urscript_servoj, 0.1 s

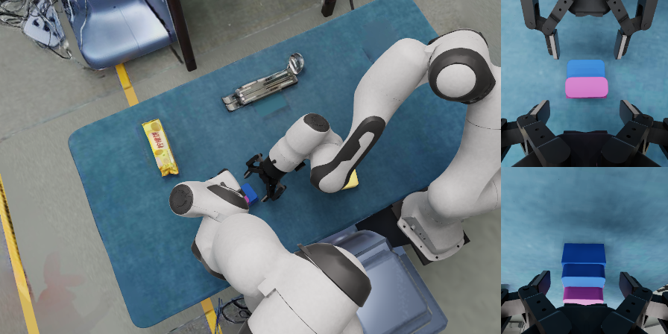R joints -12 42 53 -142 -25 185 89, 303 211 66, -9 59 -80, -99 -16 0, 85. L joints -10 -18 31 -171 -23 148 76, 295 292 97, 4 -37 -93, -99 -15 2, 85. Camera 52 346 1253, 26 -12 -96, -44 -90 0
servoj([-0.2071, 0.7292, 0.9205, -2.4855, -0.4384, 3.2312, 1.5618]) # right
rq_move(0) # right
servoj([-0.1699, -0.3073, 0.5434, -2.9766, -0.4010, 2.5877, 1.3235]) # left
rq_move(0) # left

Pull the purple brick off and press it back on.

servoj([-0.2904, 0.6891, 0.9866, -2.5167, -0.4410, 3.1739, 1.5638]) # right
rq_move(1) # right
servoj([-0.0717, -0.4304, 0.4879, -3.0074, -0.3036, 2.5307, 1.2348]) # left
